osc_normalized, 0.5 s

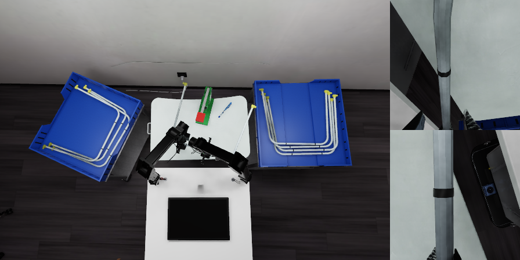R 166 -63 144, -9 -25 -97, -93 37 -1, 13. L 226 77 197, -13 -29 -95, 93 -36 -1, 34. Camera 6 3 1712, 20 1 -98, -3 -100 -2

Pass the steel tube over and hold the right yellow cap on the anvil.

[-0.001, 0.001, -0.001, -0.001, 0.003, 0.001, 1.00, -0.023, -0.036, -0.130, 0.002, 0.030, 0.003, 0.22]
